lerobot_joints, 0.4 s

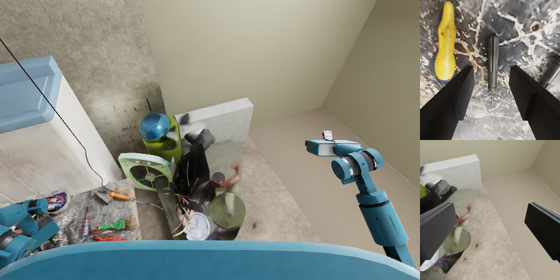R joints 118 -86 72 95 -5 -74 -161, 598 -433 442, 75 -4 -66, -2 -100 3, 72. L joints -111 -66 110 -14 -35 46 -39, 295 758 57, -18 11 -98, 83 -52 -21, 38. Torso joints 259. Base. Camera 62 -2 1071, 66 1 -75, 1 -100 -1
{"right_j1.pos": 117.5, "right_j2.pos": -85.6, "right_j3.pos": 72.0, "right_j4.pos": 94.7, "right_j5.pos": -4.5, "right_j6.pos": -74.0, "right_j7.pos": -160.6, "right_grip.pos": 100, "left_j1.pos": -110.9, "left_j2.pos": -66.0, "left_j3.pos": 110.1, "left_j4.pos": -14.4, "left_j5.pos": -34.8, "left_j6.pos": 46.0, "left_j7.pos": -38.8, "left_grip.pos": 52, "t1.pos": 259.0, "forward.pos": 0.0, "left.pos": 0.0, "turn_left.pos": 0.0}

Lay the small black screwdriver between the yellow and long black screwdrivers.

{"right_j1.pos": 115.9, "right_j2.pos": -85.8, "right_j3.pos": 72.1, "right_j4.pos": 92.2, "right_j5.pos": -5.3, "right_j6.pos": -70.1, "right_j7.pos": -160.4, "right_grip.pos": 100, "left_j1.pos": -111.3, "left_j2.pos": -66.2, "left_j3.pos": 110.1, "left_j4.pos": -14.4, "left_j5.pos": -34.5, "left_j6.pos": 46.3, "left_j7.pos": -39.2, "left_grip.pos": 53, "t1.pos": 280.5, "forward.pos": 0.0, "left.pos": 0.0, "turn_left.pos": 0.0}
